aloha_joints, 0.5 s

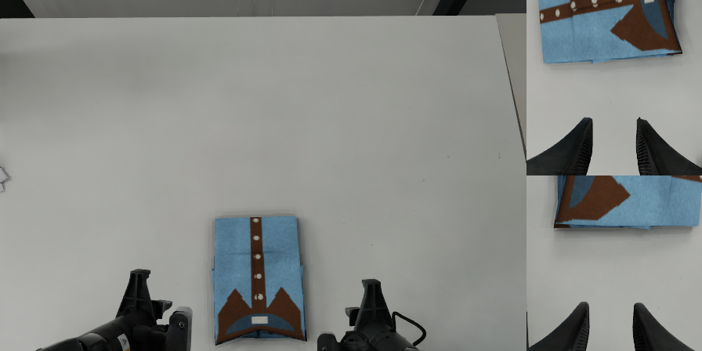R joints 73 52 -32 -17 60 -16, 105 -156 157, 34 17 -93, 94 4 35, 29. L joints -65 52 -37 10 57 23, 113 133 176, 30 -26 -92, -94 6 -32, 30. Camera 86 -18 891, 33 0 -94, 0 -100 0
[-1.141, 0.908, -0.646, 0.177, 1.002, 0.408, 0.30, 1.267, 0.905, -0.567, -0.294, 1.052, -0.272, 0.29]

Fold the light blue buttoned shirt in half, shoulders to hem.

[-0.952, 0.821, -0.648, -0.010, 0.920, 0.672, 0.31, 0.924, 0.780, -0.626, 0.001, 0.967, -0.728, 0.30]
